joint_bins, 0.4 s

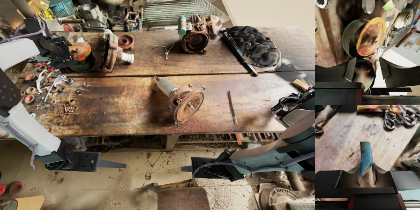R joints -52 95 39 23 -2 -2, 263 -633 47, 55 -64 -54, -76 -65 1, 29. L joints 14 112 85 -23 -6 -97, 517 420 121, 61 25 -75, 69 29 66, 77. Camera -18 -68 613, 44 4 -89, 5 -100 -2

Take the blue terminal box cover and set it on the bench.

127 128 128 128 128 128 0 128 129 128 129 127 127 226
